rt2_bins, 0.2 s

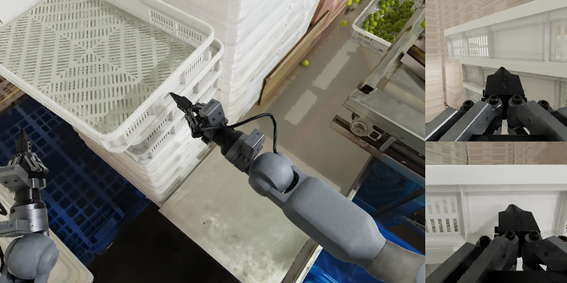R 566 238 670, 34 93 14, 94 -34 0, 0. L 377 554 624, 83 49 27, 51 -86 0, 0. Camera 181 2 1263, 44 16 -88, 33 -94 0

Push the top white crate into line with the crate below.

0 128 128 128 128 128 128 255 128 128 128 128 128 128 255
